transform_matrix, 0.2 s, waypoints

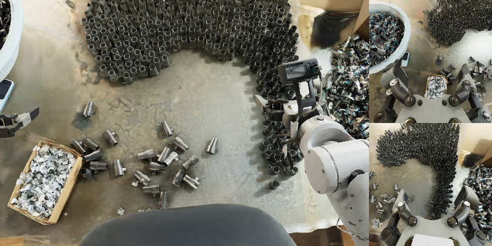R 459 -245 262, 81 12 -57, 15 -99 1, 121. L 460 351 282, 80 -21 -57, -25 -97 1, 121. Camera 181 -8 935, 31 -2 -95, -6 -100 0
right matrix: 0.565 0.147 0.812 0.459 0.089 -0.989 0.117 -0.245 0.820 0.006 -0.572 0.262; gripper: 0.121
left matrix: 0.550 -0.246 0.798 0.460 -0.132 -0.969 -0.207 0.351 0.825 0.009 -0.566 0.282; gripper: 0.121

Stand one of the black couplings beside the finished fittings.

right matrix: 0.569 0.178 0.803 0.455 0.126 -0.984 0.129 -0.239 0.813 0.028 -0.582 0.257; gripper: 0.080
